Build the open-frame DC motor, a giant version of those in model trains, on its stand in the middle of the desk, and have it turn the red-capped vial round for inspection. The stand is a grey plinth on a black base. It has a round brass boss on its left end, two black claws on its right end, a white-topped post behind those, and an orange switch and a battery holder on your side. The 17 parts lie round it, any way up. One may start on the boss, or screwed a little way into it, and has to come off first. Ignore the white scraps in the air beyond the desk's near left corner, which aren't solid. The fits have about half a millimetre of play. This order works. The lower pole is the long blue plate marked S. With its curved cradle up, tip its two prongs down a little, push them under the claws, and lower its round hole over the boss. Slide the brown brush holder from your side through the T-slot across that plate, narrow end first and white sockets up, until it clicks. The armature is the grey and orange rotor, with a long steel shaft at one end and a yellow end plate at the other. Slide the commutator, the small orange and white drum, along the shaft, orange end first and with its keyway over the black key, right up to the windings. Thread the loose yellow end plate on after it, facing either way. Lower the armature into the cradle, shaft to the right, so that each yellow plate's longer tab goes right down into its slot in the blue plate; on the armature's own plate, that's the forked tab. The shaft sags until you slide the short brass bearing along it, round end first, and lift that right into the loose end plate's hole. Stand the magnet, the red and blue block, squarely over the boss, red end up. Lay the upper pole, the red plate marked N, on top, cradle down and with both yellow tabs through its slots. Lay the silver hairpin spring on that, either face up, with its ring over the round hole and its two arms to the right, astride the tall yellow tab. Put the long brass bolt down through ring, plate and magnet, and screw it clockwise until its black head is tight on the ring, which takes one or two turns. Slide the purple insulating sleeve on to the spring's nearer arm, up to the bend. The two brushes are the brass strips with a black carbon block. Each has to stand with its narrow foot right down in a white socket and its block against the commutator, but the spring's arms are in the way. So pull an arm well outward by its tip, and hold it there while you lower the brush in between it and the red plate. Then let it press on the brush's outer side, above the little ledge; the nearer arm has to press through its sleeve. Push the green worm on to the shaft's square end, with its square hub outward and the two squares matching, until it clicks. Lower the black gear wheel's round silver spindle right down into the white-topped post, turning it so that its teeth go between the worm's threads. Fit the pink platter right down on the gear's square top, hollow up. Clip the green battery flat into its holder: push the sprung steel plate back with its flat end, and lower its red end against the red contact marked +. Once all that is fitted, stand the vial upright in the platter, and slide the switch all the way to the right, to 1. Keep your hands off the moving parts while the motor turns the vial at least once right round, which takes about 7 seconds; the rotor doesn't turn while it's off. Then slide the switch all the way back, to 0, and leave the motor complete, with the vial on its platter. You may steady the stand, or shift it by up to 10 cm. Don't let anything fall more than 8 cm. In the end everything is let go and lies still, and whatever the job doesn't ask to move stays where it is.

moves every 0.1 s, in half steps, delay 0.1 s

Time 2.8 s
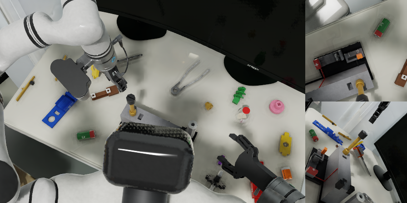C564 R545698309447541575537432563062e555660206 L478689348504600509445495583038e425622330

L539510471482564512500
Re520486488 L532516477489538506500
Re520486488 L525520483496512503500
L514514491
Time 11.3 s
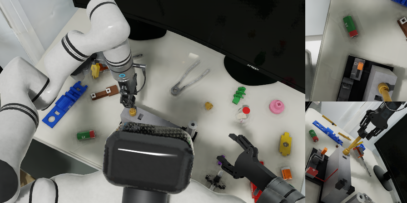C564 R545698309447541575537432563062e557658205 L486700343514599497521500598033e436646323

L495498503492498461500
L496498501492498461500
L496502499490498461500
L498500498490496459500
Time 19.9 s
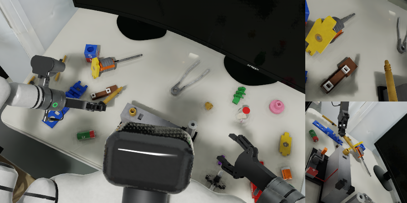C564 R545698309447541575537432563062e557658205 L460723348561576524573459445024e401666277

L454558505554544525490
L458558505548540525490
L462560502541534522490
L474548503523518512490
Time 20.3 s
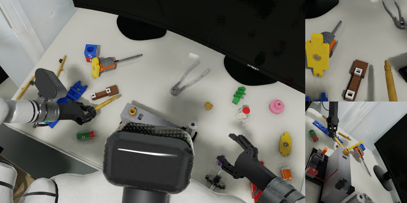C564 R545698309447541575537432563062e557658205 L451735349556576533553498415024e401667269

L486538501
L498516502
L504504501
L504498501
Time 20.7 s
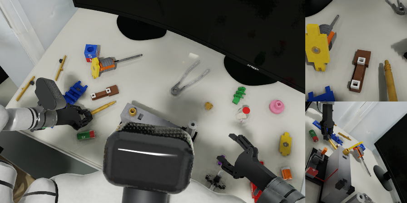C564 R545698309447541575537432563062e557658205 L449740349555576534553500415024e402668268

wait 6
L500506500
L500512500
L500514500
L502512502500498500490
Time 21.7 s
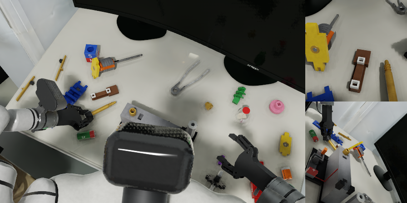C564 R545698309447541575537432563062e557658205 L449741349555576534553500415024e403668268

L502512502
L500512500
L498508500
hold
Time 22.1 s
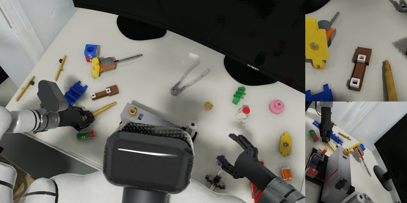C564 R545698309447541575537432563062e557658205 L450743349555576535554500416024e404669268

hold
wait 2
L500502500500500500514
L500502498500500500512
L500500498500500500510
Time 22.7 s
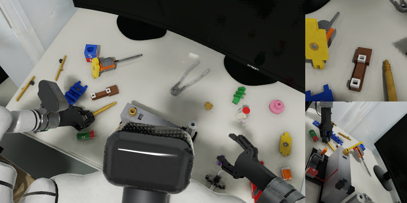C564 R545698309447541575537432563062e557658205 L450743349555576535554500416034e404669268

hold
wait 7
L491488496
L481476490
L456456487498496502505
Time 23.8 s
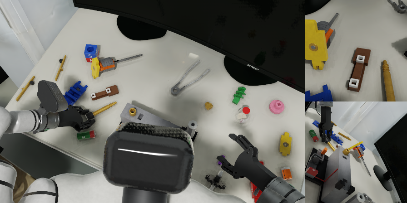C564 R545698309447541575537432563062e557658205 L449741348556575535553500415035e402667267

L439442482496494503505
L420452506492478510512
L414470530483462516510
L420488547485458517514
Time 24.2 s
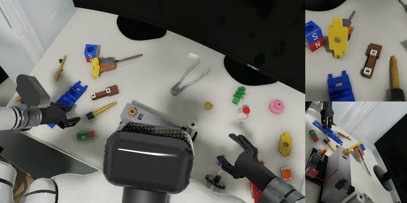C564 R545698309447541575537432563062e557658205 L434732349545581537568496426047e397663265

L427498554488460519510
L457514540492476512506
L483520528499494506500
L498518511
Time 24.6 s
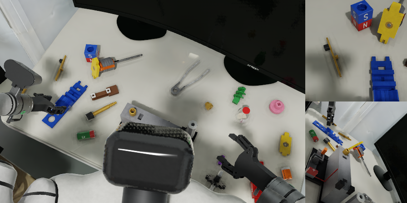C564 R545698309447541575537432563062e557658205 L424734357530587539581499441056e395662271

L504504507
L503500504
hold
hold
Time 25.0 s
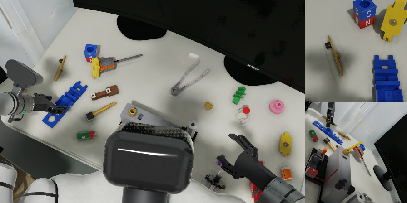C564 R545698309447541575537432563062e557658205 L424735357530587540581499441056e396663272

L506512507
L510522510
L510520508
L508514509
L506514509
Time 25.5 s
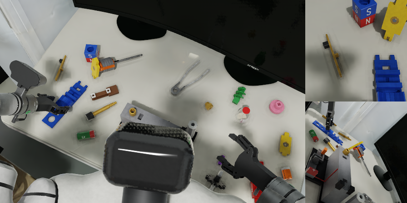C564 R545698309447541575537432563062e557658205 L425738359530587540581499441056e398664273

L508514509
L506512507
L506512507
L506512507
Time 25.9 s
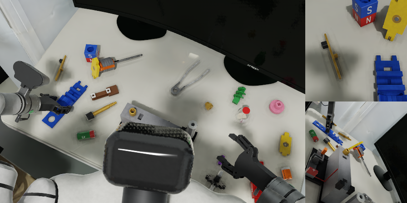C564 R545698309447541575537432563062e557658205 L426741360530587540581499441056e399665274

L505508505
L503504504
hold
hold
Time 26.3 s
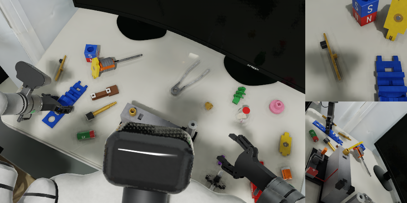C564 R545698309447541575537432563062e557658205 L427742361530587540581499441056e399665275

hold
L502500500500500500460
L502500500500500500460
L500500500500500500460
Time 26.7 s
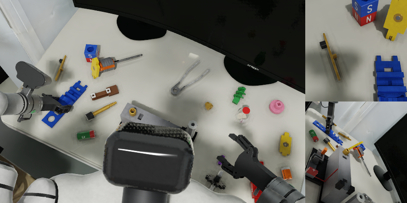C564 R545698309447541575537432563062e557658205 L427742361530587540581499441044e400665275

L500500500500500500460
L500500500500500500460
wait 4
L500484500
L500470500
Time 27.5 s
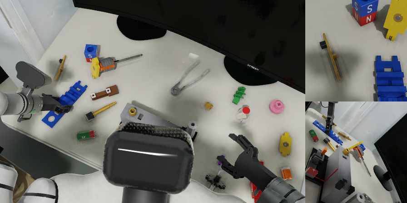C564 R545698309447541575537432563062e557658205 L428742361531587539581498441044e399665275

L514436497500504502490
L526412488498506502490
L550402484500526510490
L565404476497544517490
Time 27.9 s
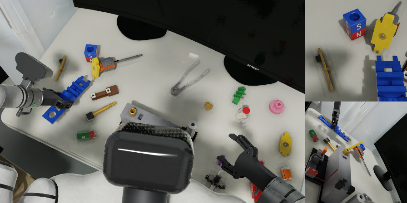C564 R545698309447541575537432563062e557658205 L434726358531588536576500435044e396660280

L584410472497554517490
L586418472497558517490
L597432468497564513490
L606438468496566511490e547466607
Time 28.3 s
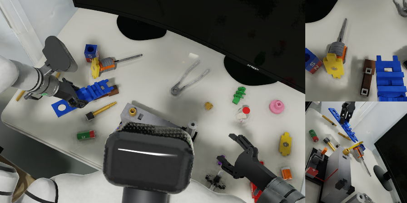C564 R545698309447541575537432563062e557658205 L453710351533592519542504409044e396653296

L613456462496568509490e566476601
L621472461497572505490
L622496458496572501490
L622512460495570497490
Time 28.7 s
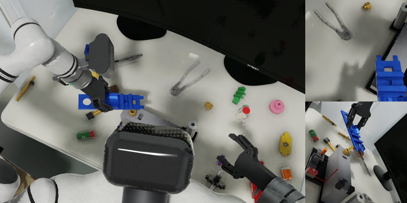C564 R545698309447541575537432563062e557658205 L476705343533594499492502400044e409648313

L608534461495554495490
L595550466497540495490
L559548478500520498490
L536534486
